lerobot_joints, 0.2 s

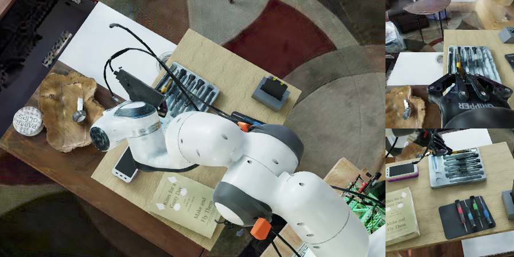R joints 0 59 9 -81 -66 120 -49, 704 -62 285, 11 -69 -71, -99 -15 0, 11. Camera 331 192 1643, 16 -17 -97, -74 -68 0
{"j1.pos": -0.1, "j2.pos": 59.4, "j3.pos": 9.4, "j4.pos": -80.7, "j5.pos": -66.3, "j6.pos": 120.5, "j7.pos": -49.1, "grip.pos": 12}

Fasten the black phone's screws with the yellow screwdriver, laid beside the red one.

{"j1.pos": 0.1, "j2.pos": 60.0, "j3.pos": 9.4, "j4.pos": -79.8, "j5.pos": -66.2, "j6.pos": 120.3, "j7.pos": -49.1, "grip.pos": 0}
